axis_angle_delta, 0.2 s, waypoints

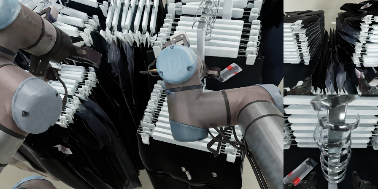R 508 31 1239, 64 0 -77, 0 100 0, 70. L 376 309 1367, 48 -1 -88, 1 100 -1, 88. Camera -37 -91 1860, 53 33 -78, 33 -93 -17

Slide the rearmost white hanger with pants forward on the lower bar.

right position: 1.0 -0.1 -1.5; rotation: -0.42 0.65 0.64 0.2; gripper: 7.0
